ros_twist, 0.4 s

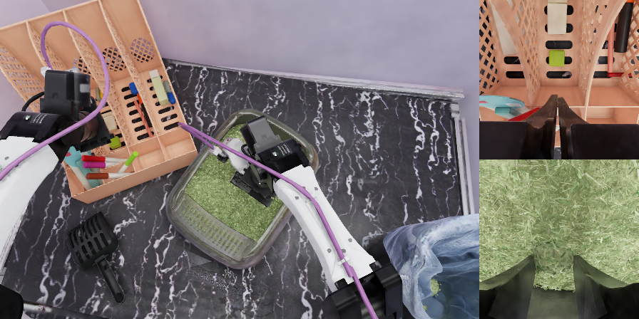R 414 -32 37, 7 19 -98, 91 -42 -2, 44. L 460 360 121, 44 27 -85, 52 -86 0, 0. Camera 229 2 775, 33 5 -94, 15 -99 0

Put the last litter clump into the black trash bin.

right_twist: {linear: {x: -0.003, y: 0.008, z: 0.000}, angular: {x: -0.01, y: 0.00, z: 0.01}}
right_gripper: {position: 0.000}
left_twist: {linear: {x: 0.000, y: 0.000, z: 0.000}, angular: {x: 0.00, y: 0.00, z: 0.00}}
left_gripper: {position: 0.000}
